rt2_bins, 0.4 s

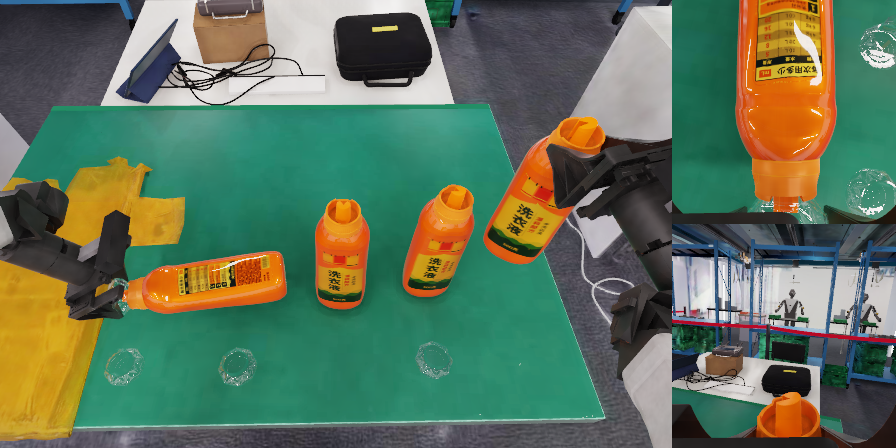R 457 -367 384, 96 25 16, 24 -97 8, 49. L 404 288 67, 8 -49 -87, -98 -20 1, 63. Camera 108 -92 715, 58 0 -81, 2 -100 1

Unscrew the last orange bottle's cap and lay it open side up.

0 179 198 130 117 118 150 230 104 126 156 107 149 184 175
